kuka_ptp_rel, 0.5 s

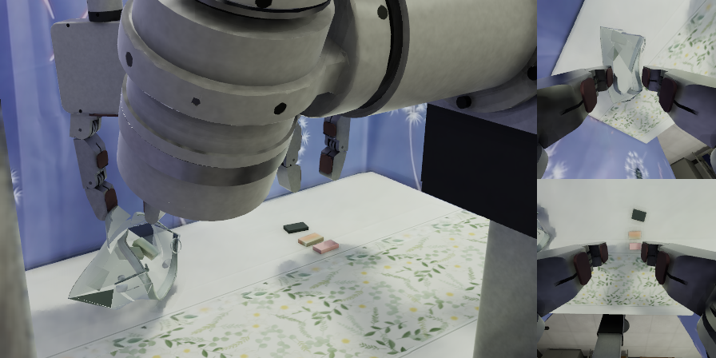R joints 13 98 151 63 115 -69 -117, 519 -85 143, 4 0 -100, -1 -100 0, 75. L joints 156 -113 -71 -41 151 78 45, 555 229 149, -4 -2 -100, -79 -61 5, 68. Camera -342 628 582, 75 -55 -37, -59 -81 0

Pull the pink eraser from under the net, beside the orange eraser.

R: PTP_REL {A1 1.59, A2 0.84, A3 -2.66, A4 -0.57, A5 3.43, A6 1.34, A7 -1.47}
R: GRIP(75.0)
L: PTP_REL {A1 -2.28, A2 0.56, A3 -0.26, A4 1.72, A5 0.55, A6 3.37, A7 -0.35}
L: GRIP(70.9)
